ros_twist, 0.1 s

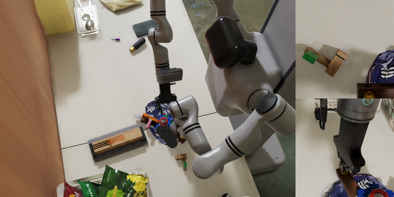R 233 -27 101, 0 61 -79, 100 0 0, 45. L 188 81 63, -13 -6 -99, 45 -89 0, 7. Camera 436 542 1385, -9 -44 -89, -98 21 0

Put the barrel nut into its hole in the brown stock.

right_twist: {linear: {x: 0.000, y: 0.000, z: 0.000}, angular: {x: 0.00, y: 0.00, z: 0.00}}
right_gripper: {position: 0.044}
left_twist: {linear: {x: 0.000, y: 0.000, z: 0.000}, angular: {x: 0.00, y: 0.00, z: 0.00}}
left_gripper: {position: 0.000}
